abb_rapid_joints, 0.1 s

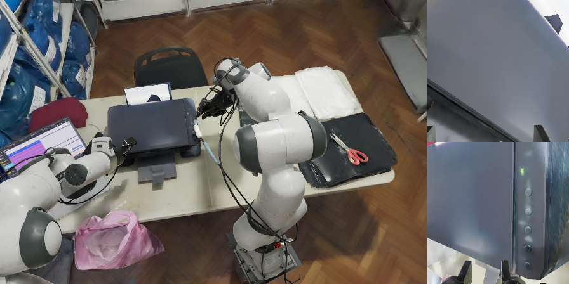R joints 8 4 -24 -130 56 119 -37, 537 -311 252, 22 67 -71, -18 -68 -71, 31. L joints -11 10 -3 -141 62 199 -102, 524 26 220, 51 -44 -74, 18 -79 59, 89. Camera -142 -60 1281, 45 -20 -87, -42 -91 0
T_ROB_R: MoveAbsJ [7.7,3.7,-24.2,-130.1,55.9,118.7,-36.6], vmax, fine, tool0;
T_ROB_R: g_MoveTo 31.0;
T_ROB_L: MoveAbsJ [-11.2,9.6,-3.0,-140.9,62.4,199.4,-102.5], vmax, fine, tool0;
T_ROB_L: g_MoveTo 88.8;

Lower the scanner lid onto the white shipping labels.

T_ROB_R: g_MoveTo 31.4;
T_ROB_L: MoveAbsJ [-9.9,8.8,-4.8,-142.4,63.8,198.6,-104.4], vmax, fine, tool0;
T_ROB_L: g_MoveTo 88.6;
